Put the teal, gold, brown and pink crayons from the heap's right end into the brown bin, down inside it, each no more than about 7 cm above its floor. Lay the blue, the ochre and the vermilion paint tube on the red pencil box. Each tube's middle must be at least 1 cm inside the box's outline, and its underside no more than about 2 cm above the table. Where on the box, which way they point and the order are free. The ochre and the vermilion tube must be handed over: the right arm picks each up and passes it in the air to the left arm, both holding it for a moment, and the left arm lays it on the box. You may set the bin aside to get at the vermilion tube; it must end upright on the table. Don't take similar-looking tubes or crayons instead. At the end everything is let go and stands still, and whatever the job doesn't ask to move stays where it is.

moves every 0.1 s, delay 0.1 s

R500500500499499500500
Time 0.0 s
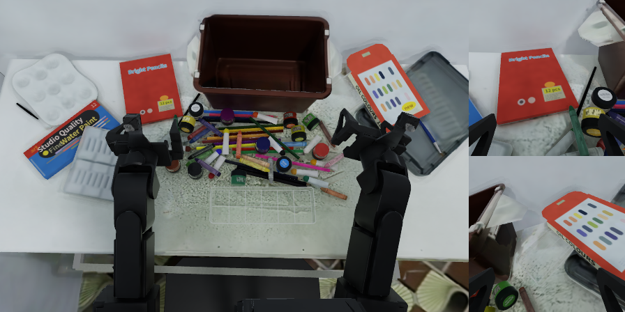C570 R570658331502533594595530488099e568673214 L456663329501538592600497500099e446672212

R498500500498497499500
R498501500495494499460
R498501500492492499460e529497509
R500497502491490497460e535496515
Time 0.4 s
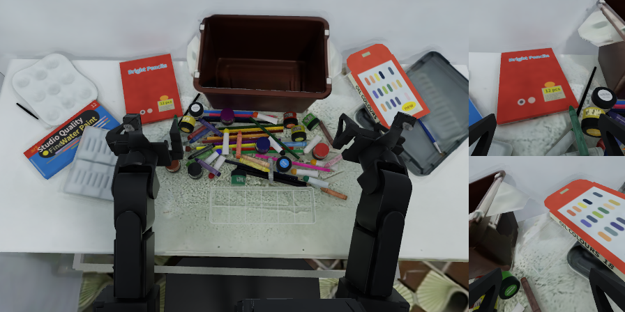C570 R569661329497541591595530490075e570673215 L456663329501538592600497500099e446672212

R496493503491486496460
R495493503491486498471
R495496502490486497488
R497498502489486497500
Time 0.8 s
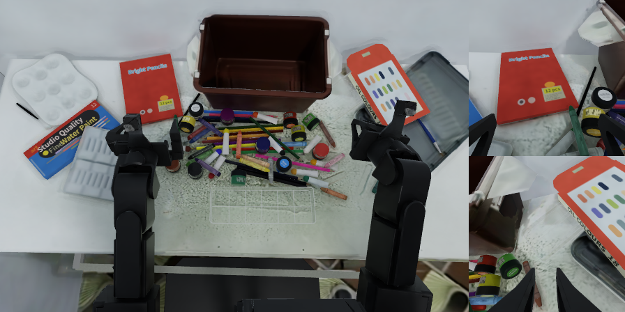C570 R568661329480558579596528504019e583671222 L456663329501538592600497500099e446672212

R496499503488486498500
R498503503487487497500
R497504503487486497500
R497504503487486497500e539480525
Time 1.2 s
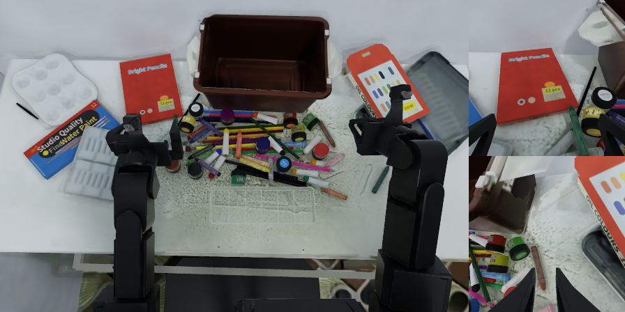C570 R565661328466571561594529518019e593666231 L456663329501538592600497500099e446672212

R499504503487487497500e544476526
R503506501487486495500
R500506502487487497500
R497507502486488498500e538467528
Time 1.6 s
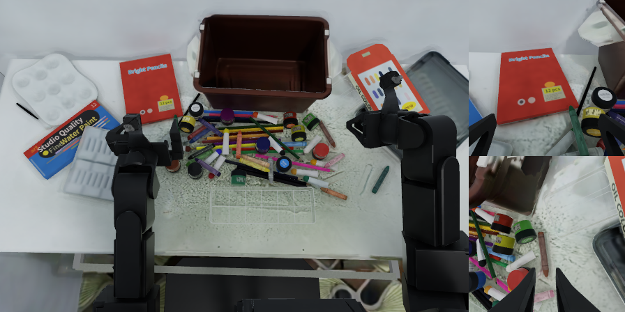C570 R563662328456581540589533531019e607658241 L456663329501538592600497500099e446672212

R501508502487488496500e546459528
R508510501490490493500
R503511501492493497500
R496510499494495500500e512484510
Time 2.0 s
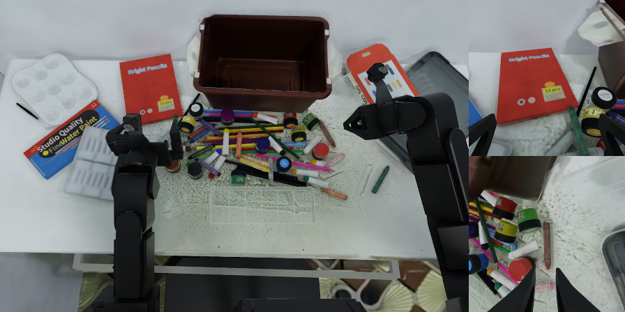C570 R563664328455586523586535537019e617648249 L456663329501538592600497500099e446672212

R500509500497498498500e515482508
R507504501499499497500
R505502501
R501502501
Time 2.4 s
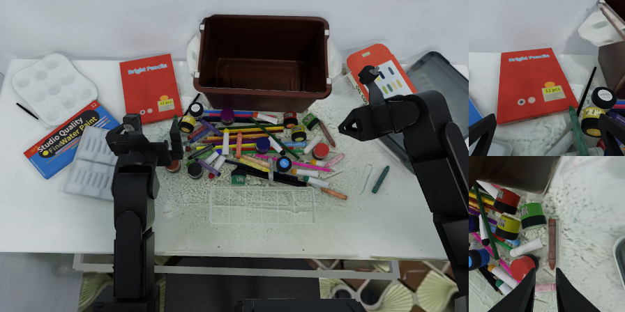C570 R561666327454587517585536539019e620644251 L456663329501538592600497500099e446672212

R501501501
hold
hold
R502501501
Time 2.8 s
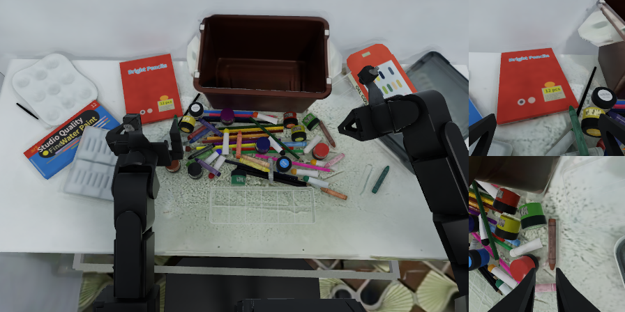C570 R561666327454587517584537539019e620644251 L456663329501538592600497500099e446672212

R502501501
hold
hold
hold
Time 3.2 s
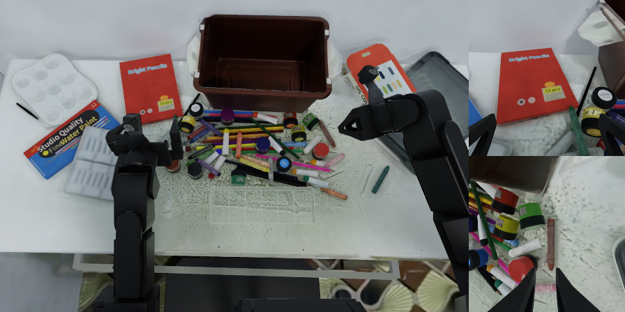C570 R562666327455588516585536539019e620643251 L456663329501538592600497500099e446672212

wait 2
R501502500
R502504501
R501509500500500499500e511488502
R499513498e514484503
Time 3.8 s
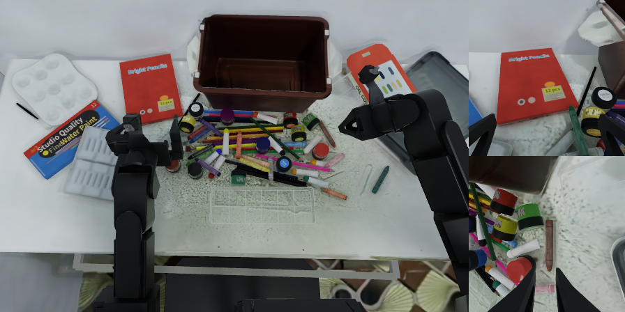C570 R561667328454587517584537540019e621643252 L456663329501538592600497500099e446672212

R503510497499499497500
R499507498
R496507499e506491504
R495508498e508488505
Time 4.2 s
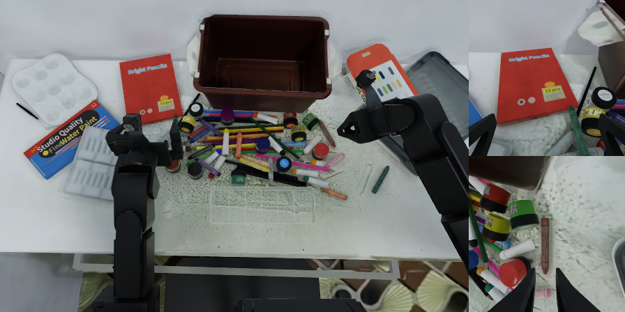C570 R560671327453587517584537540019e625638252 L456663329501538592600497500099e446672212

R501508498
R500506499
R496507499
R496506498e503495503
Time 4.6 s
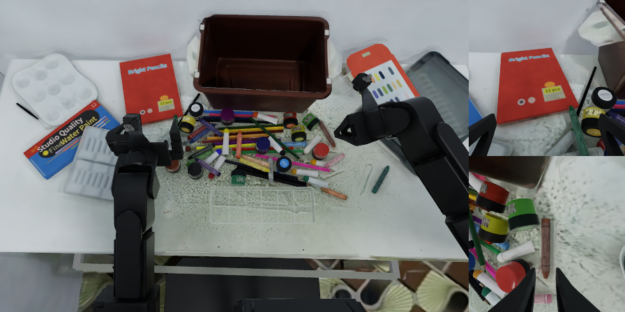C570 R561673327455588517585535540019e626636253 L456663329501538592600497500099e446672212

R496505498e503495503
R501501498
R502499501
hold
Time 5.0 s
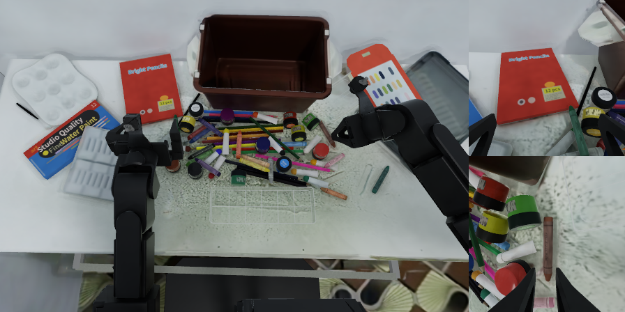C570 R560674326455588516584536540019e627635254 L456663329501538592600497500099e446672212

hold
R500500501
R500502502
R499505501
R498508500e502496502
R497510499e502496503
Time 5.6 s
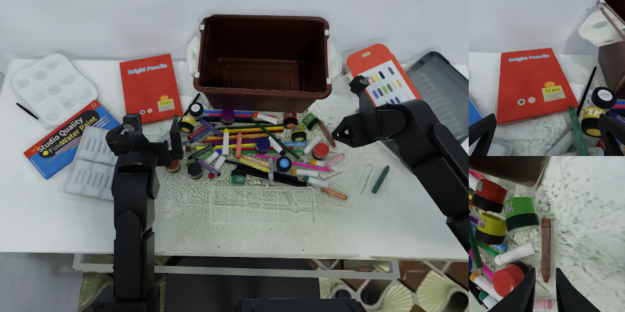C570 R560675327455587517584536540019e627634254 L456663329501538592600497500099e446672212

R498510496
R501506499
R499507498
R499508498
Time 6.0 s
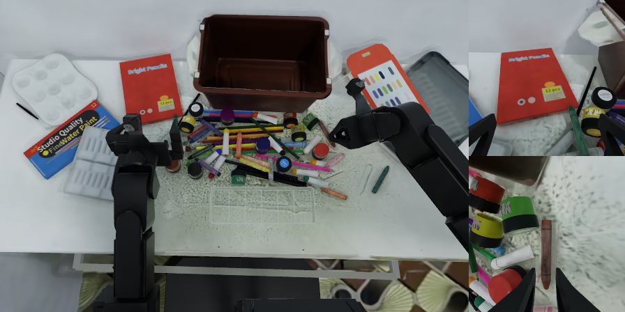C570 R559677327455588517584536540019e627634255 L456663329501538592600497500099e446672212

R498509497
R497508496
R496507496499499500495e501498501
R496505497500499500495e501498502
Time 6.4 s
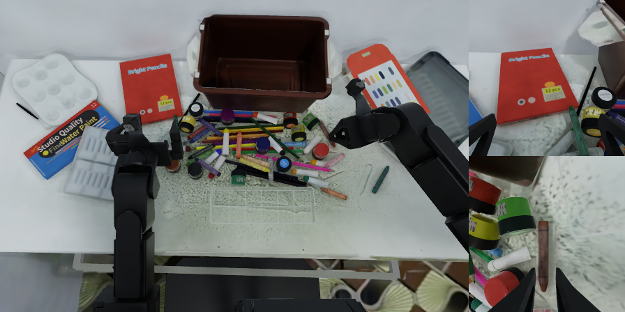C570 R559678327455587518585535540019e627634255 L456663329501538592600497500099e446672212

R499505496
hold
hold
hold
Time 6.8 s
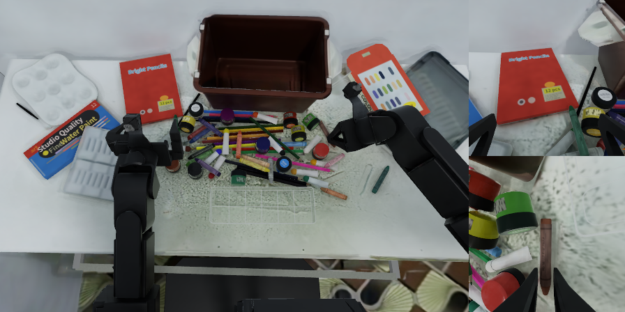C570 R559679326455588517584535541015e627633255 L456663329501538592600497500099e446672212

hold
hold
R500500499499500500495
R500501499499500500495
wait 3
